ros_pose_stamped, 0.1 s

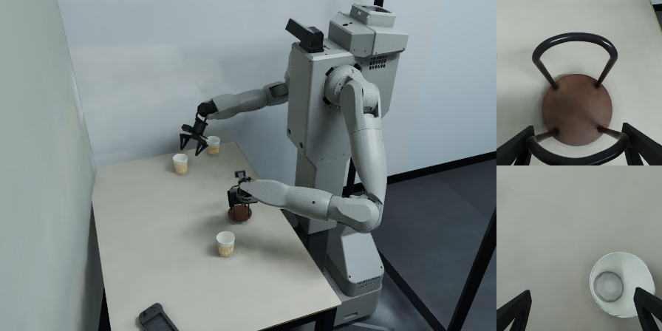R 518 -352 129, 56 42 -72, 58 -81 -2, 88. L 409 75 117, -11 -63 -77, -99 16 1, 71. Camera 909 1486 1315, -29 -77 -56, -94 35 0
right_pose: {position: {x: 0.5181, y: -0.3522, z: 0.1292}, orientation: {x: -0.882, y: -0.282, z: -0.357, w: 0.123}}
right_gripper: {position: 0.0878}
left_pose: {position: {x: 0.4093, y: 0.0752, z: 0.1173}, orientation: {x: 0.612, y: -0.714, z: 0.216, w: 0.262}}
left_gripper: {position: 0.0708}

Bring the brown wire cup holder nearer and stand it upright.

right_pose: {position: {x: 0.5314, y: -0.3723, z: 0.1297}, orientation: {x: -0.879, y: -0.330, z: -0.323, w: 0.124}}
left_pose: {position: {x: 0.4041, y: 0.0760, z: 0.1121}, orientation: {x: 0.609, y: -0.716, z: 0.220, w: 0.263}}
left_gripper: {position: 0.0601}
